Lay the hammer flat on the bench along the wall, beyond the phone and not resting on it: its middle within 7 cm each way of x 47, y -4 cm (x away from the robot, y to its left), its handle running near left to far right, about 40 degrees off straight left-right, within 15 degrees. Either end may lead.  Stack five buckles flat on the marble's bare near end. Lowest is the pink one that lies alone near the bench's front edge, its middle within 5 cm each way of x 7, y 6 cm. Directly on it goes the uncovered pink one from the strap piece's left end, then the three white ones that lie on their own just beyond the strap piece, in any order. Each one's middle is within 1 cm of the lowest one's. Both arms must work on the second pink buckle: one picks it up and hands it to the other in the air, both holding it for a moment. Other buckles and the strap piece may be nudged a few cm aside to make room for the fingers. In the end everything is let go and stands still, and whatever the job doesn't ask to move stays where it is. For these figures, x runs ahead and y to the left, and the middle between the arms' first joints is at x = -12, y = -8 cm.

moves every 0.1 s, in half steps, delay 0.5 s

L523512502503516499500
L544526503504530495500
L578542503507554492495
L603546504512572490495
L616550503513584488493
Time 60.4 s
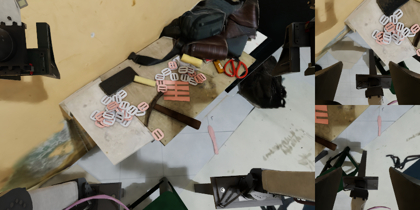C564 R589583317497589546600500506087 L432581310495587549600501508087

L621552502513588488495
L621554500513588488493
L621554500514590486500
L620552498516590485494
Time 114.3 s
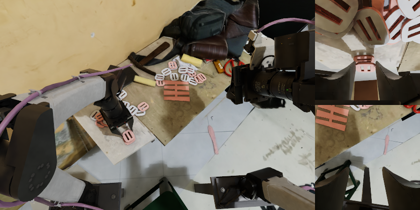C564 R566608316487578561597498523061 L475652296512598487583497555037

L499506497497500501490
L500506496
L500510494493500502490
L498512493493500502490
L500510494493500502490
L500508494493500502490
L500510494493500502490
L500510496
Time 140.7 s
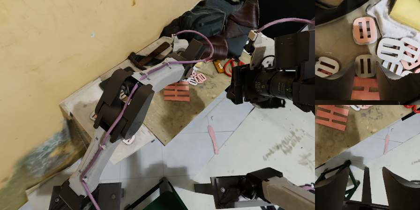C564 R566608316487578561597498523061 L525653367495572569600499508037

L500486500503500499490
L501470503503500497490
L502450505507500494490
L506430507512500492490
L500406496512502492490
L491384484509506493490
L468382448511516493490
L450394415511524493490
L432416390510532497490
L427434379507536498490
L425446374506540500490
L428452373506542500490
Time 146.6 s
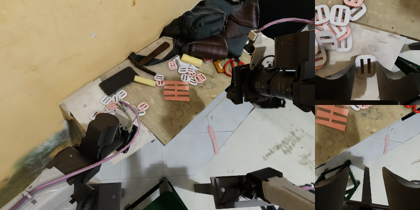C564 R566608316487578561597498523061 L479648294537569562586499449037

L505508493497506501490
L505506493497506501490
L505508493497506501490
L500500500500500500490
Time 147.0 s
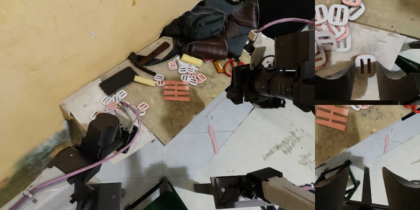C564 R566608316487578561597498523061 L479649293537571560585499448037

hold
L500498500
hold
L501498498500500500515
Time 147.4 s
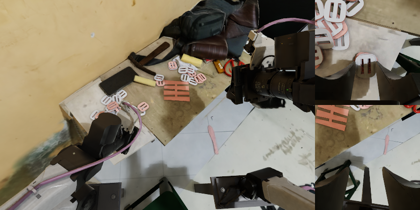C564 R566608316487578561597498523061 L479650293537572558585499448037

L500498500500500500515
L501498498500500500513
L503496499
L503492499
L502492501
L504490501
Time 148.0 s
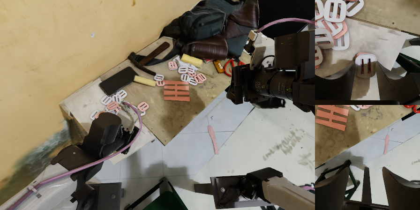C564 R566608316487578561597498523061 L479651293536573558585500448050

L504490501
L504490501
L504490501
L504490501
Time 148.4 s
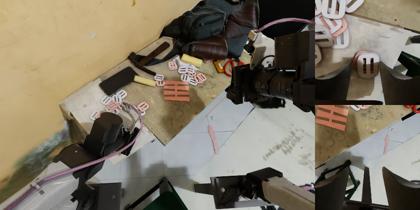C564 R566608316487578561597498523061 L478652292535575557585500448050

L504490501
L504492501
L504496501
L502498501
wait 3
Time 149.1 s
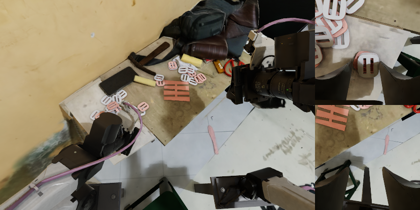C564 R566608316487578561597498523061 L478651293535574558585500448050

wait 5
L505482504507502494500
L507466509514500490500
L510450514522500487500
L507444515525500486500
L514440520516498491500
L520436527505496498500
L550444566500488500500
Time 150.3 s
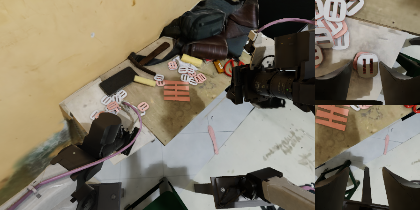C564 R566608316487578561597498523061 L480647294539569562585499447050

L579454604500480500500
L591476623496474500500
L590482627495470502500
L593476630500468500500
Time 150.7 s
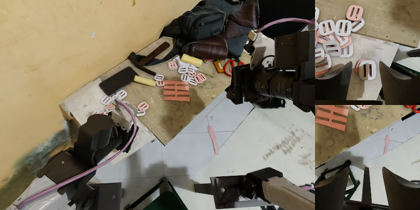C564 R566608316487578561597498523061 L481639296542561567585499447050

L598470634503468499500
L598476632503468499500
L595482629500468500500
L596492627499470502500
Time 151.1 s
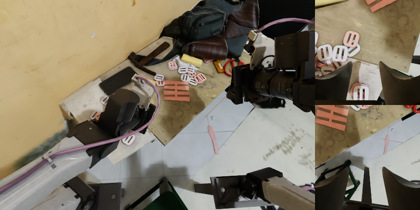C564 R566608316487578561597498523061 L498635315535566566589498455050

L595498629500470500500
L596510627500472500500
L595522623502474501500
L578526599502478501500
